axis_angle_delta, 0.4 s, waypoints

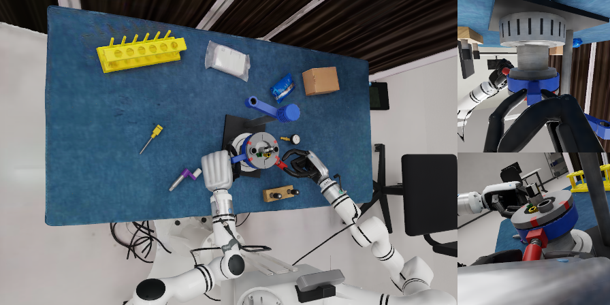R 369 -77 117, 13 98 -12, 89 -17 -42, 26, tips -10 97 118, -28 119 145, -26 72 85, -38 80 64, -56 81 57. L 384 91 117, 32 -92 -22, 94 33 1, 17, tips 21 98 108, 47 119 135, 41 79 83, 54 82 67, 68 86 54. Camera 345 507 967, 6 -42 -91, -1 -91 42

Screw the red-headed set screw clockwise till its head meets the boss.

right position: -0.5 0.3 -0.3; rotation: 0.40 -0.79 -0.47 16.1; gripper: 3.2; thumb: 0.0 0.0 0.0; index: 0.0 0.0 0.0
left position: 0.0 -0.1 0.0; rotation: 0.84 0.53 0.05 0.7; gripper: 0.0; thumb: 0.0 0.0 0.0; index: 0.0 -0.1 0.0
